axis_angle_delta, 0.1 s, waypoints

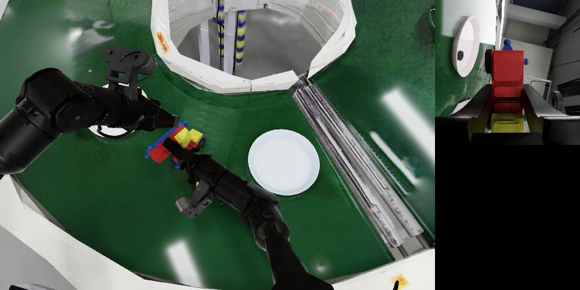R 409 67 149, 37 92 -8, -17 15 97, 31. L 433 93 229, 50 -13 -85, 6 99 -12, 27. Camera 168 -115 748, 41 13 -90, 27 -96 -1

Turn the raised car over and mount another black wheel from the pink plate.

right position: 0.0 0.0 0.1; rotation: -0.09 -0.82 -0.57 0.8; gripper: 0.0
left position: -0.2 -1.8 0.4; rotation: -0.70 -0.37 -0.61 1.4; gripper: 0.0
